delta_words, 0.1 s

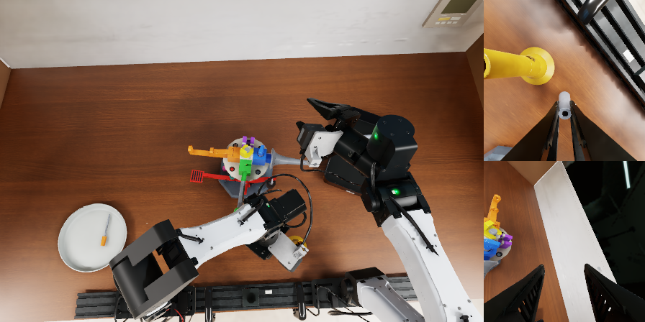R 138 574 332, -64 21 74, 26 -84 47, 57. L 77 858 97, 19 97 -17, -64 -2 -77, 16. Camera 903, 0 93 37, 100 0 0

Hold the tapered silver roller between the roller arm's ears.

R right 0 tipaway 0 close 1 L left 4 up 50 near 1 tipaway 1 ccw 5 close 16
